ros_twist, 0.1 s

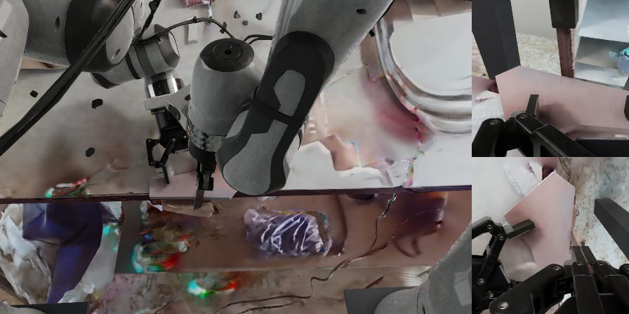R 316 24 91, 1 14 -99, -100 5 0, 5. L 358 55 20, -88 -23 -43, -25 97 0, 88. Camera -108 0 833, 54 -5 -84, -5 -100 3

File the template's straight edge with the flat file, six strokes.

right_twist: {linear: {x: 0.007, y: 0.119, z: 0.001}, angular: {x: 0.00, y: 0.00, z: 0.00}}
right_gripper: {position: 0.000}
left_twist: {linear: {x: 0.000, y: 0.000, z: 0.000}, angular: {x: 0.00, y: 0.00, z: 0.00}}
left_gripper: {position: 0.089}
